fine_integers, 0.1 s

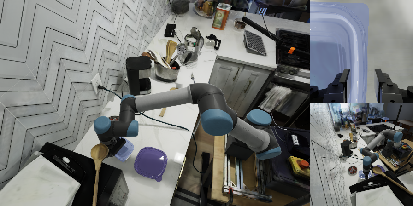R 694 429 89, 0 0 -100, 21 98 0, 26. Camera 314 770 1093, 23 -59 -78, -93 -37 1
69424,42863,8888,-3358,-31219,-33,2565

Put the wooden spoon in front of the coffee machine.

69478,42810,9607,-3368,-31241,-51,2536
